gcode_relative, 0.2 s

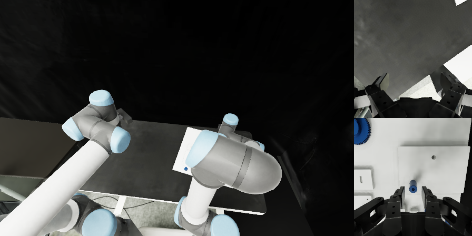R 470 -327 84, 0 0 -100, -27 -96 0, 29. L 335 247 307, 3 0 -100, -68 -74 -2, 85. Camera -127 -43 964, 70 1 -71, 3 -100 3

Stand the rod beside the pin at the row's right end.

T1 G91 G1 X0.5 Y0.0 Z-7.1 A0.0 B0.0 C0.0 S29.2
